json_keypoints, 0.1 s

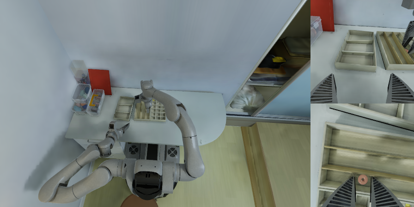R 539 63 29, 0 0 -100, 99 17 0, 33. L 374 258 68, 78 -4 -63, 0 -100 7, 119. Camera -165 -32 1220, 55 2 -84, 6 -100 1
{"right": {"points": [538.9, 62.7, 148.5, 512.9, 58.5, 28.5, 565.1, 67.4, 28.5]}, "left": {"points": [280.4, 263.1, 143.5, 373.8, 188.7, 73.0, 373.8, 327.6, 63.8]}}

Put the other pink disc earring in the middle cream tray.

{"right": {"points": [538.9, 63.1, 165.3, 512.6, 59.1, 45.2, 565.6, 68.1, 45.3]}}
